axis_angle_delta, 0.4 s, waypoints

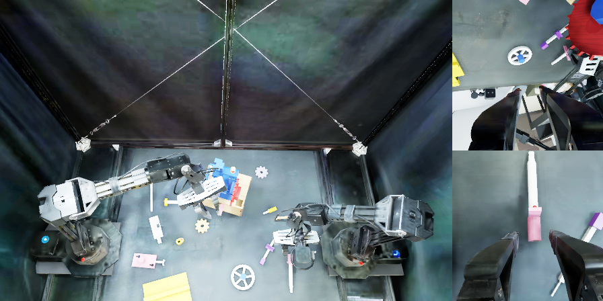R -27 -249 52, -50 -1 -87, -2 100 0, 35. L 68 30 233, -35 -38 -85, 36 -90 25, 20. Camera -214 21 1231, 45 -3 -89, 0 -100 3

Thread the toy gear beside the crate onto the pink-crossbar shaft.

right position: -0.7 0.2 -1.6; rotation: 0.04 0.10 -0.99 0.6; gripper: 3.6
left position: 0.0 0.0 0.0; rotation: 0.23 0.62 -0.75 0.1; gripper: 2.0
